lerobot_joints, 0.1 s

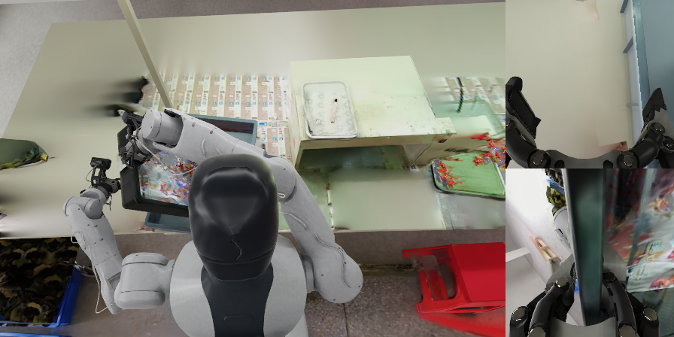R joints 41 -117 -14 -42 97 40 39, 359 350 511, 3 71 -70, 15 -70 -70, 12. L joints 84 -62 -125 -97 47 -36 -60, 457 502 232, 80 -15 -58, -18 -98 1, 121. Camera -87 -46 1289, 46 0 -89, -5 -100 -2
{"right_j1.pos": 41.2, "right_j2.pos": -116.7, "right_j3.pos": -13.9, "right_j4.pos": -41.7, "right_j5.pos": 96.9, "right_j6.pos": 40.1, "right_j7.pos": 39.2, "right_grip.pos": 10, "left_j1.pos": 84.3, "left_j2.pos": -61.6, "left_j3.pos": -124.8, "left_j4.pos": -96.6, "left_j5.pos": 46.7, "left_j6.pos": -35.7, "left_j7.pos": -59.8, "left_grip.pos": 100}

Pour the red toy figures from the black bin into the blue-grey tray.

{"right_j1.pos": 39.4, "right_j2.pos": -112.8, "right_j3.pos": -13.2, "right_j4.pos": -44.8, "right_j5.pos": 97.6, "right_j6.pos": 36.7, "right_j7.pos": 38.2, "right_grip.pos": 0, "left_j1.pos": 84.3, "left_j2.pos": -61.6, "left_j3.pos": -124.8, "left_j4.pos": -96.6, "left_j5.pos": 46.7, "left_j6.pos": -35.7, "left_j7.pos": -59.8, "left_grip.pos": 100}
